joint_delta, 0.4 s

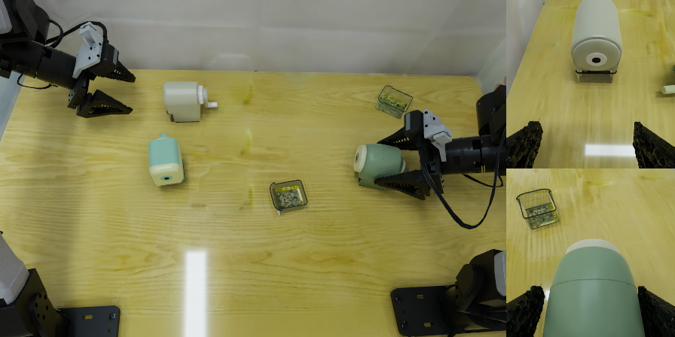R joints -16 90 36 -39 -58 -92, 238 -230 52, 22 82 -53, 96 -27 -1, 74. L joints 7 126 90 -60 52 100, 403 225 55, 2 -79 -61, -100 0 -3, 73. Camera -40 31 590, 46 -6 -89, -6 -100 3

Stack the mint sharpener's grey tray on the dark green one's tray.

R500500493512504500520 L494514492491533504501
